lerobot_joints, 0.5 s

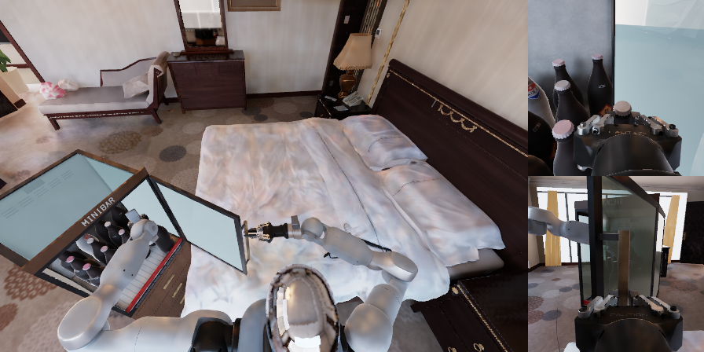R joints 6 46 -43 110 69 -11 -29, 387 152 419, -2 99 -14, 100 2 0, 17. L joints 90 4 -48 -86 -117 12 -44, 526 758 310, 57 61 -56, 73 -68 0, 24. Camera -68 73 1261, 70 0 -72, 1 -100 1
{"right_j1.pos": 5.5, "right_j2.pos": 45.7, "right_j3.pos": -43.4, "right_j4.pos": 110.3, "right_j5.pos": 68.9, "right_j6.pos": -11.2, "right_j7.pos": -29.3, "right_grip.pos": 17, "left_j1.pos": 90.4, "left_j2.pos": 3.6, "left_j3.pos": -47.8, "left_j4.pos": -85.8, "left_j5.pos": -116.8, "left_j6.pos": 11.8, "left_j7.pos": -44.4, "left_grip.pos": 24}

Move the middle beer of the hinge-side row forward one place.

{"right_j1.pos": 5.6, "right_j2.pos": 45.4, "right_j3.pos": -43.2, "right_j4.pos": 110.1, "right_j5.pos": 68.9, "right_j6.pos": -11.2, "right_j7.pos": -29.3, "right_grip.pos": 0, "left_j1.pos": 91.7, "left_j2.pos": 4.2, "left_j3.pos": -47.6, "left_j4.pos": -86.2, "left_j5.pos": -117.0, "left_j6.pos": 10.1, "left_j7.pos": -43.8, "left_grip.pos": 55}
